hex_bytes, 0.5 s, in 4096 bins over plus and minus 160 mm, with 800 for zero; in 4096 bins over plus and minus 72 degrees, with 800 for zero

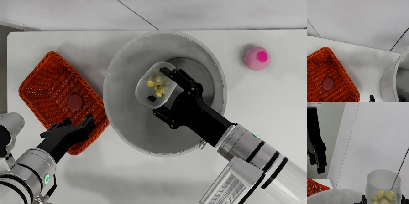R -117 486 -11, -81 20 56, 48 -33 81, 57. L -291 503 -80, -6 94 33, 98 0 18, 46. Camera 853, -26 96 -7, 97 26 0

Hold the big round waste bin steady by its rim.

7F47F98007F58047914AD7F28C48BD800800800723
